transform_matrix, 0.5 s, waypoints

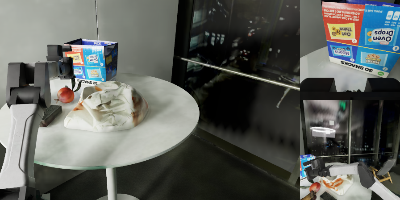R 598 370 96, 88 38 -28, 42 -90 8, 12. Camera -141 -349 442, 84 34 -43, 39 -92 5
matrix: 0.224 0.421 0.879 0.598 0.186 -0.904 0.385 0.370 0.957 0.077 -0.281 0.096; gripper: 0.012

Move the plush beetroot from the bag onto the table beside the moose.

matrix: 0.225 0.420 0.879 0.597 0.184 -0.904 0.385 0.368 0.957 0.075 -0.281 0.096; gripper: 0.000
